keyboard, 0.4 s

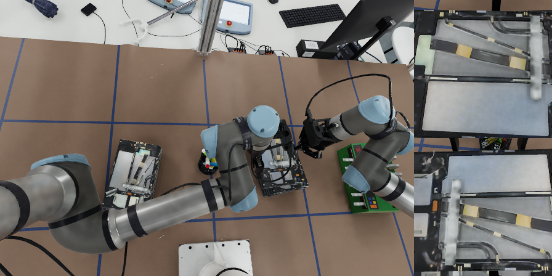R 470 797 304, -25 97 -4, -16 0 99, 0. L 300 810 274, 25 97 4, 16 -1 -99, 88. Camera 980, 16 92 37, 99 -17 0

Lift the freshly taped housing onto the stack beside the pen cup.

R> a44 r31 s10 e1 L> a45 r31 s4 e1
